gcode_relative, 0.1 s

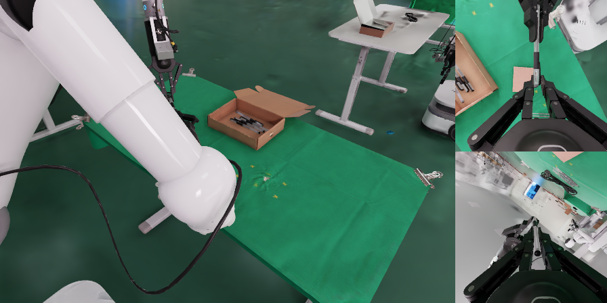R 344 26 171, 50 86 -2, -73 41 -55, 8. L 383 101 181, -16 -30 -94, -87 49 0, 14. Camera -136 -627 663, 58 52 -63, 67 -74 0

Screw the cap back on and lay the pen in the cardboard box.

T1 G91 G1 X-0.4 Y0.0 Z0.0 A-0.3 B-0.4 C0.0 S0.0
T2 G91 G1 X0.0 Y0.0 Z0.0 A0.0 B0.0 C0.0 S0.0
